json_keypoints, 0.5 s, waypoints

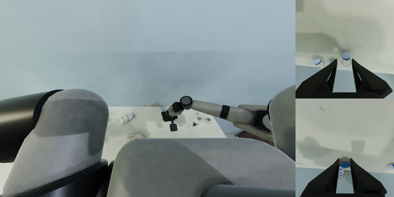R 401 -87 70, 16 3 -99, -14 99 1, 29. L 348 499 41, 38 14 -91, -36 93 -1, 40. Base. Camera 63 58 655, 70 1 -71, 0 -100 -1
{"right": {"points": [381.5, -90.9, 188.3, 404.7, -111.5, 69.9, 397.6, -63.3, 70.1]}, "left": {"points": [302.5, 482.7, 151.0, 337.3, 527.3, 40.9, 359.2, 471.0, 41.6]}, "base": [0.0, 0.0, 0.000]}

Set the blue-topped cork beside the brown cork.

{"right": {"points": [419.2, -225.3, 194.9, 439.5, -248.3, 76.8, 442.5, -204.4, 76.9]}, "left": {"points": [331.5, 394.7, 216.5, 369.2, 440.8, 107.9, 388.3, 382.1, 107.1]}}
